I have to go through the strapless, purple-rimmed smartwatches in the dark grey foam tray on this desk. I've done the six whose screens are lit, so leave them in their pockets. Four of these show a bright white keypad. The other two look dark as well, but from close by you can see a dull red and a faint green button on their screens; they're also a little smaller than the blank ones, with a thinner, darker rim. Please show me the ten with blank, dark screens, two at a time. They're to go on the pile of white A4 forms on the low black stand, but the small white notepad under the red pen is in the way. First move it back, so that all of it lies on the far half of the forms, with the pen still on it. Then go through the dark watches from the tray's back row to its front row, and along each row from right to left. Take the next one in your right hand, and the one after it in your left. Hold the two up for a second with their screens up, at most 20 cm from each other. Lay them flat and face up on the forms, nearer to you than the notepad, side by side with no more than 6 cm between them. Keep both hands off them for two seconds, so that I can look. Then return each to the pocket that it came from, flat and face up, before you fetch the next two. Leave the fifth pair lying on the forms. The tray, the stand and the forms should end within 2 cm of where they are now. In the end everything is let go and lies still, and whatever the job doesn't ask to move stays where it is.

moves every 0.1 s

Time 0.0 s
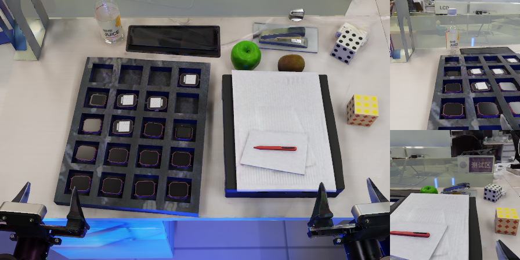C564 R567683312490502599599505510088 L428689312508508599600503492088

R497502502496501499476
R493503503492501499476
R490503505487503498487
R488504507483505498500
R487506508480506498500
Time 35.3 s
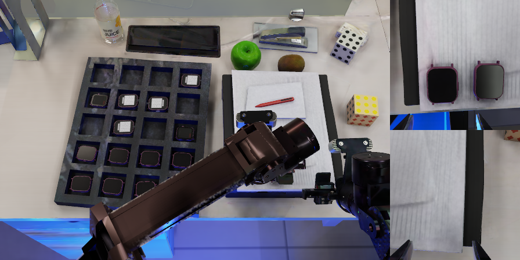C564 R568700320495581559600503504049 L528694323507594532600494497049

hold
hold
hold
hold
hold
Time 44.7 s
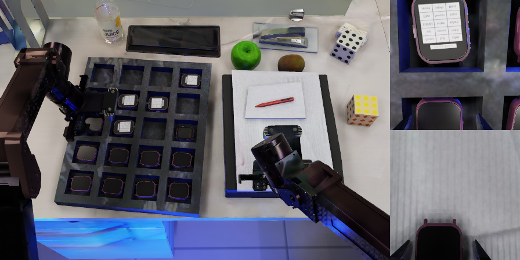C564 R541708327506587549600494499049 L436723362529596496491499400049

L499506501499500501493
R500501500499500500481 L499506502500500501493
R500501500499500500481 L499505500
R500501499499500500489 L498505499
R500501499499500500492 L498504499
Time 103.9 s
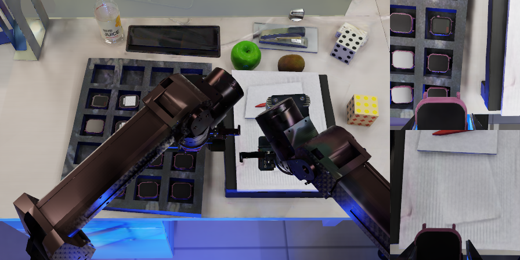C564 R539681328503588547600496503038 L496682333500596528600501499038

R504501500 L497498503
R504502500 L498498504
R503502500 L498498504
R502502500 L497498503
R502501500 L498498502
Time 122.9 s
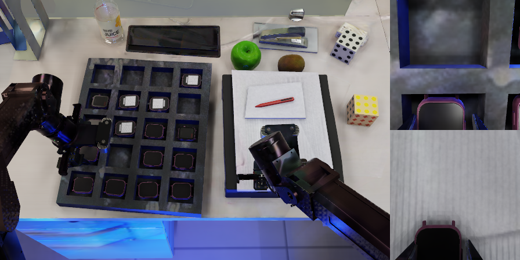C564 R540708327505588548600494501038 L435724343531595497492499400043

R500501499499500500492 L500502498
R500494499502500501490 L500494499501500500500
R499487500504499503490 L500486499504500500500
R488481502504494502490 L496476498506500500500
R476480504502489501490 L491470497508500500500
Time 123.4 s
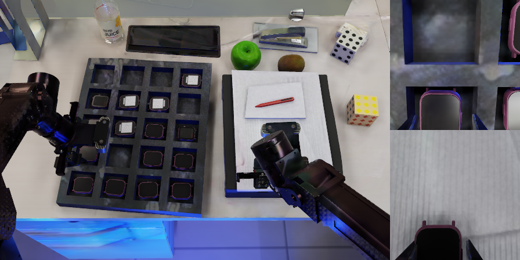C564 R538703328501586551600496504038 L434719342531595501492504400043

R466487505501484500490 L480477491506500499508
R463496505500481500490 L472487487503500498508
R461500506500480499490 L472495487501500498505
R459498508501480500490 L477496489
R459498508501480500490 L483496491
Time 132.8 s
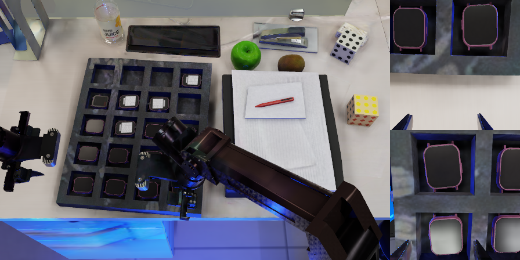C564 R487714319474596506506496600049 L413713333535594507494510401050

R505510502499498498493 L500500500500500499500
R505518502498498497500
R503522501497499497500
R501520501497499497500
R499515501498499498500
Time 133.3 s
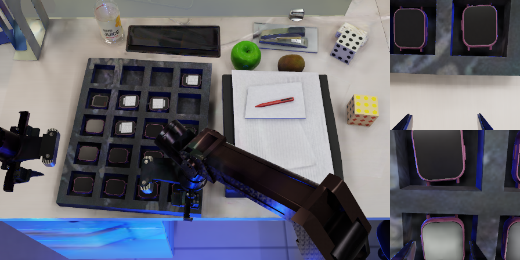C564 R489722319479598502505499600044 L413713333535593507494510401050

R498509501
R498504501
R498503501499499500495
R499503500499499500495
R499506499499500499500
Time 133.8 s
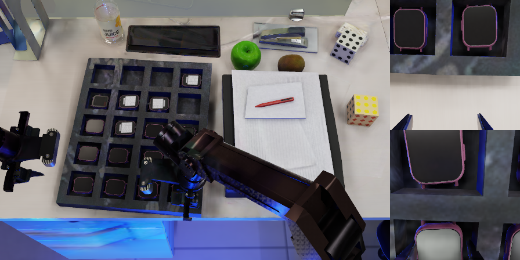C564 R489724320480598501505500600040 L413713333535593507494510401050

R499509499498500499500
R499508500
R499503500
R498502500499500501490
R498502499499500501490
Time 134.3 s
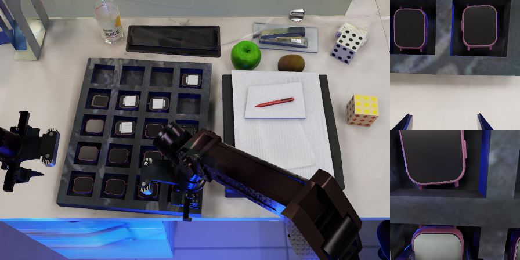C564 R489726320481598500505501600038 L413713333535593507494510401050

R498502499499499501492
R498502499499499501492
R498502499499500500492
R498495499501500501490 L507500499
R499489500502501503490 L514501497
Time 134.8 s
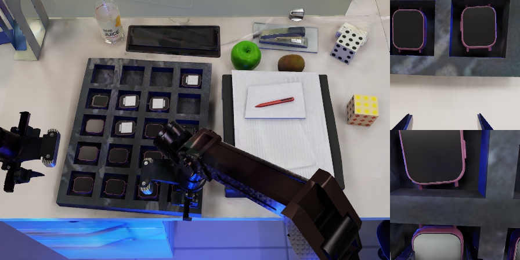C564 R489726320480598500505501600038 L414713332536593506493509401050

R499476500504501505490 L527501495
R500462500506501506490 L534499495
R506459502505508504490 L537500495
R515464501501515500490 L537500496
R522473501499521498490 L536501496
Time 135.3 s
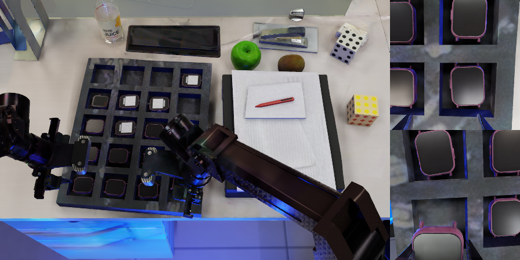C564 R491712320475597507516497599038 L431713329536593505492509401050

R524477503499523498490 L536500495
R525480504499524498490 L535501495
R525483503499524498490 L535501496
R525485503499524498490 L534501496
R525486503499524498490 L534501496
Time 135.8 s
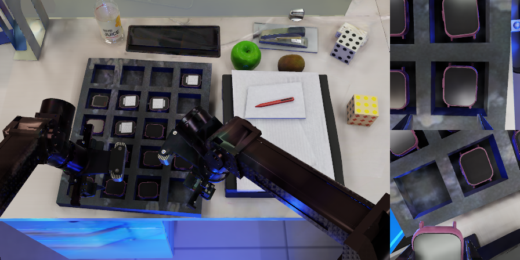C564 R501704321481597512550499587038 L449714325536593505492509401050

R526489503499524498490 L533501496501498501500
R524490502499523499490 L530501497502498501500
R517493502500516499490 L518500499502498502500
R515494502500514499490 L515500500502497502500
R515495502500513499490 L515500500501498501500
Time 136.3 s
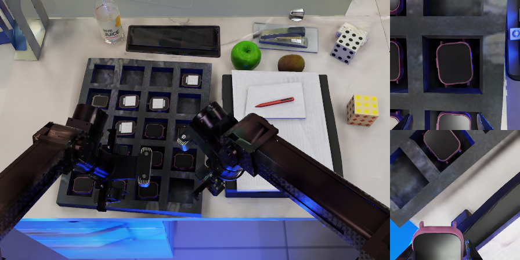C564 R509702322485598514572501570038 L461715323535593505492509401050

R515494502500513499490 L516500500
R512494502501511499490 L512500501
R511495501501509499490 L510500502
R510495501501508499490 L508500502502498501500
R510495501500507499490 L507500503502498502500
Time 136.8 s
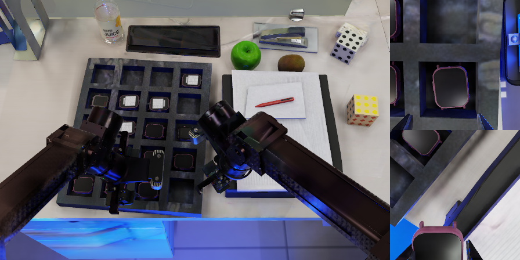C564 R513701323488598515581501559038 L467715322536593505493508401050

R509495501501506499490 L507501503
R509496501501506499490 L507501502
R509495501501506499490 L507500502
R508496502501505499490 L505500503
R506496501501503498490 L502500504
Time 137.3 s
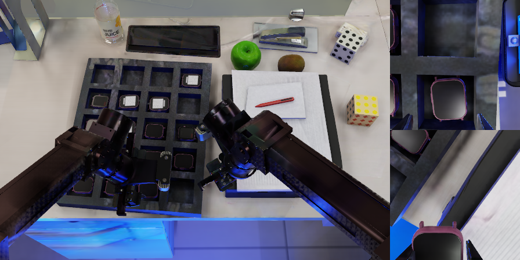C564 R515701323489598515585502553038 L470715321535594505493508401050

R504496501 L500500504
R504496501 L500500504
R503496501 L500499504
R503497501 L500499503
R502497501
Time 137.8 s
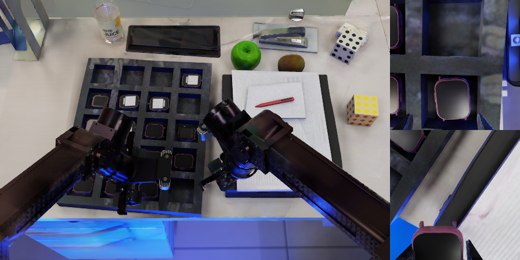C564 R516700323490598515585500552038 L470715322534594507494509401050

R501497501
R501498500
hold
hold
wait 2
L502505498499498500493
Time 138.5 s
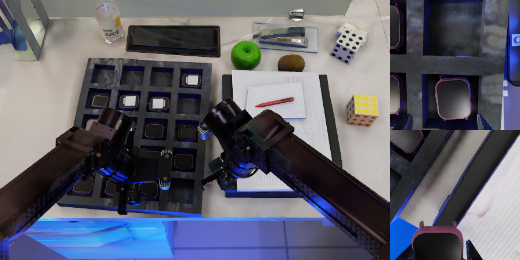C564 R516700323490598516585500552038 L470715322534594507494510401049

L504509496498496500493
L503516496496496501500
L502520497494496502500
L500518498495498502500
L500514498496499502500
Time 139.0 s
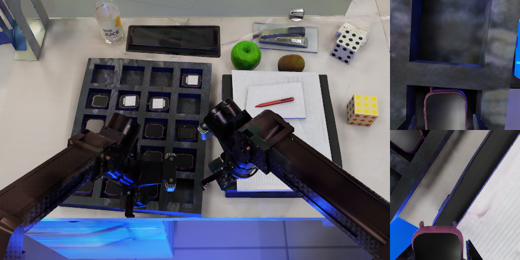C564 R516700323491598516585500552038 L471722321532595503499504400044

L500509499
L500506500
L500503500499500500495
L499503499498500501495
L499506499
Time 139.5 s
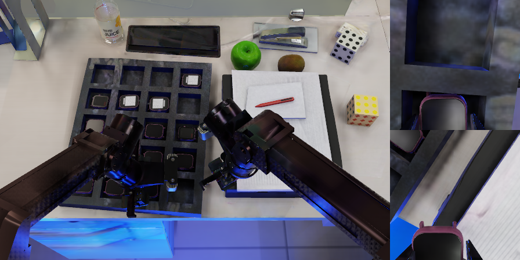C564 R516700323491598516585500552038 L472724321531595501499502400040

L499510499497500501500
L499508499497500501500
L499503499
L499501499499500500490
L500501499499500500490
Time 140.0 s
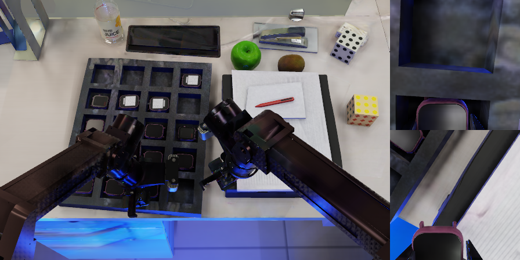C564 R516700323491598516585500552038 L472726321530595499499499400039

L499501499499500500492
L499501499499500500492
L500501499500500500492
R505496502500504500490 L500494499502500499490
R511492503500508501490 L500487499504500498490
R521484504500514500490 L501473500507499497490
R528479506500518500490 L503464501509497496490
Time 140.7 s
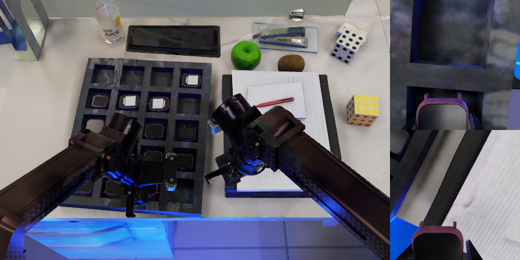C564 R521696324492598517591500542038 L472719321533594505500506400038

R530479506500519500490 L506465499506489498490
R528482505500518500490 L510471497501482500490
R523485503499515499490 L511478497498478501490
R519487503499513499490 L511480498498476500490
R516489502500510500490 L510482498498476500490
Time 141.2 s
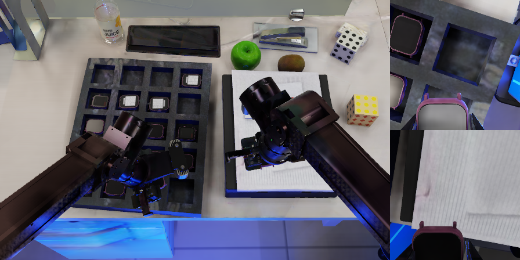C564 R532688327497598519598500518038 L477708320530594515527507404038

R514491502500509500490 L511482499499476500490
R511492502500507500490 L511483500499476500490
R509493502500506499490 L510483499499476500490
R508494501500505499490 L510483499499475500490
R508495501500505500490 L510484499499475500490
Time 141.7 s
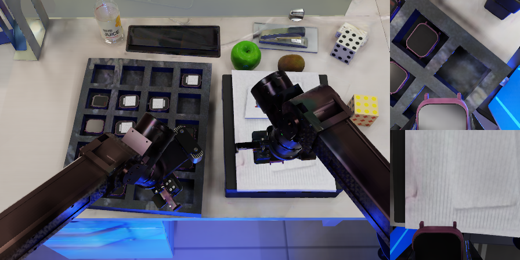C564 R536685327499598520600499508038 L483700320523595523559505420038

R507496501499504500490 L510485499499476500490
R506495502500504500490 L509485499499476500490
R506496501500503500490 L509484499499475500490
R506497501499504500490 L509484499499475500490
R505497501 L509485499499475500490
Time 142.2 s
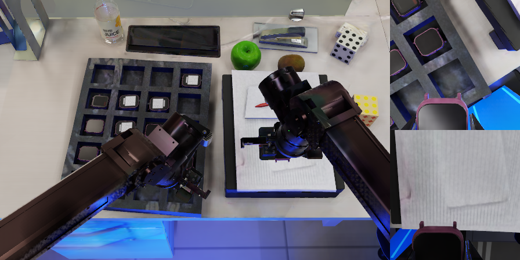C564 R539683328500598520600500502038 L489693319514595528584503446038

R503498501 L509485499499476500490
L508485499499476500490
L508485499500476500490
L503490499500484501490
L502491499501486501490
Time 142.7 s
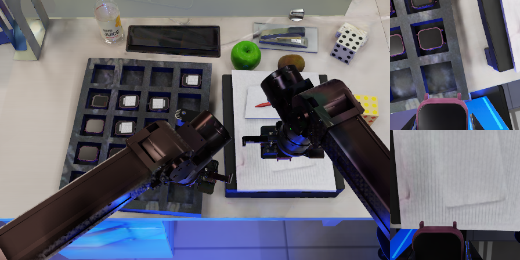C564 R540683328500598520600500502038 L494688319506596529597501474038

L502491500501486501490
L504490500501487500490
L501493500501490500490
L501493500501490501490
L502492501501490501490
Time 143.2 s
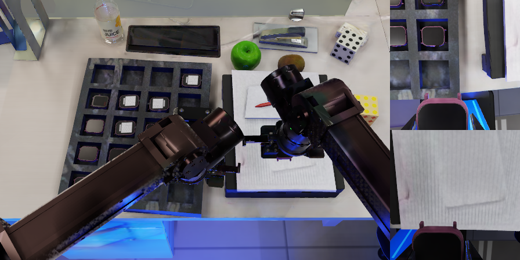C564 R540683328500598519600500501038 L497685319502596529600500491038

L502492500501490501490
L500493500501491501490
L498495500502494501490
L497497501502497502490
L498497502
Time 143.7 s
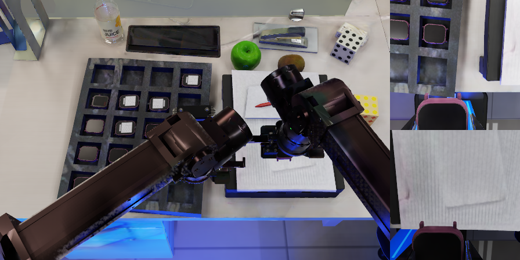C564 R540683328500598519600500501038 L498683318500596528600500500038

L498498502
L497498501
L497498501
L498498501
L499498500
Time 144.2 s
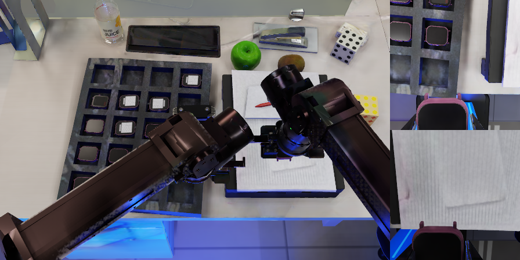C564 R540683328500598519600500501038 L497683319498596529600502500038

hold
hold
hold
hold
hold
hold
